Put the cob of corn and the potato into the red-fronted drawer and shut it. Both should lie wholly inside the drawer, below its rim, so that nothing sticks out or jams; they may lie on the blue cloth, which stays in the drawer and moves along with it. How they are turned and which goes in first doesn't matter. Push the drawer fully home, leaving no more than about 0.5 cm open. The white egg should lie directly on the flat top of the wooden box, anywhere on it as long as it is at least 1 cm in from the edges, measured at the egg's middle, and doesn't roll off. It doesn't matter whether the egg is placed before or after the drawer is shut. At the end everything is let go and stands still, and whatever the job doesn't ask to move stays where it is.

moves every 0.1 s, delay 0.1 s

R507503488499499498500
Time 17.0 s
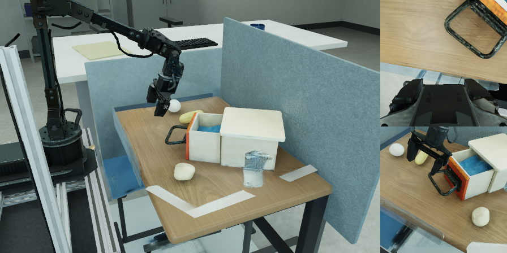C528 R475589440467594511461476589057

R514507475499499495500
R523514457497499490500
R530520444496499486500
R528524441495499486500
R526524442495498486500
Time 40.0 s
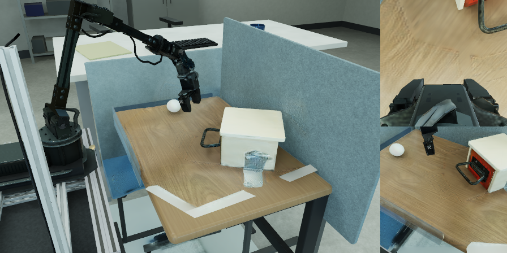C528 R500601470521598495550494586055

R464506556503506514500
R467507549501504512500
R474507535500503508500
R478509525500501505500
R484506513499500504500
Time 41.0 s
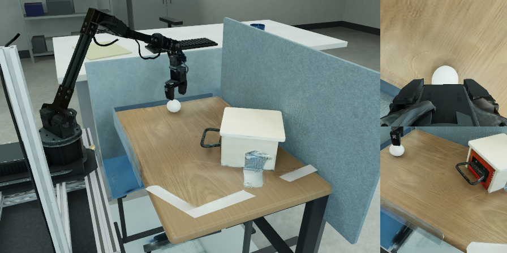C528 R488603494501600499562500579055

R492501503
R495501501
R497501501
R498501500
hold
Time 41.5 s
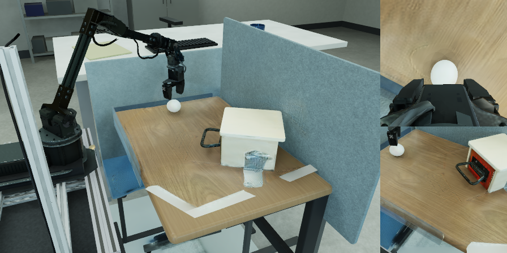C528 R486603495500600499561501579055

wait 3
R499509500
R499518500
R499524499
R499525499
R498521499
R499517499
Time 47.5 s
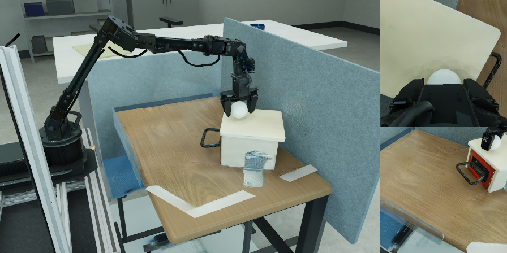C528 R530589433506600501598494518055

R498468500
R497463500500500498500
R487470498
R478474497
R479480497
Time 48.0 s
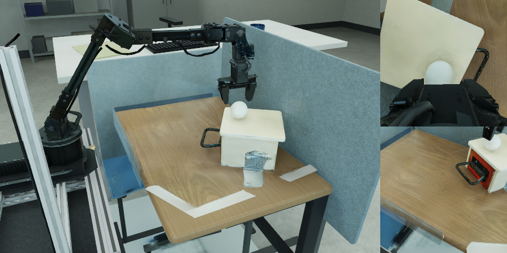C528 R527580433503600500598497518055

R485487498
R492492499
R497493500
R499494501
R500494500
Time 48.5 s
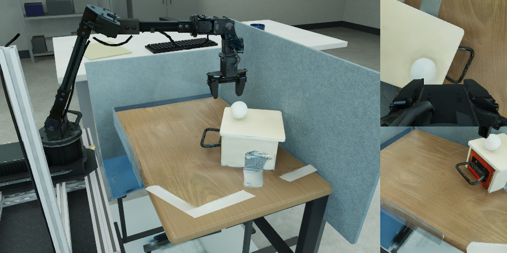C528 R522577432503600500598497518055

R499495500
R499495500
R500496500
R500498500
hold
hold
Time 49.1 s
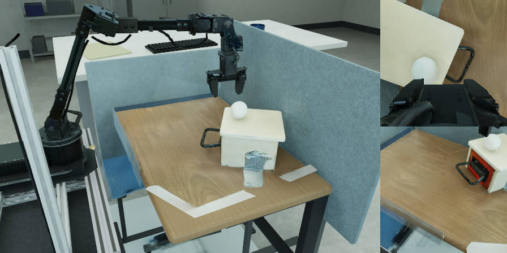C528 R522576432504600500598496518055

hold
hold
hold
hold
hold
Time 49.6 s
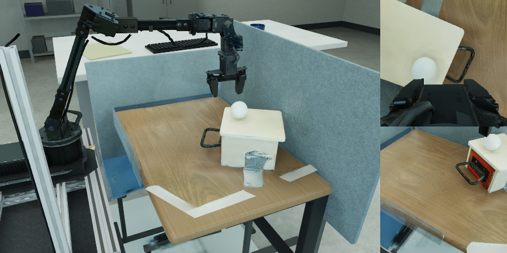C528 R522576432504600501598495518055

hold
hold
hold
hold
hold
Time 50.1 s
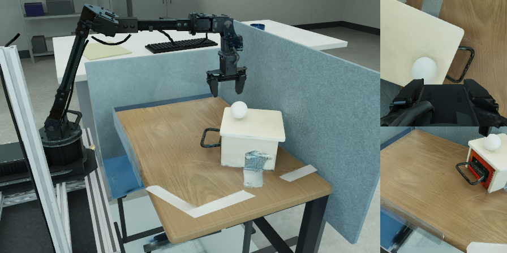C528 R522576432504600501598495518055

done
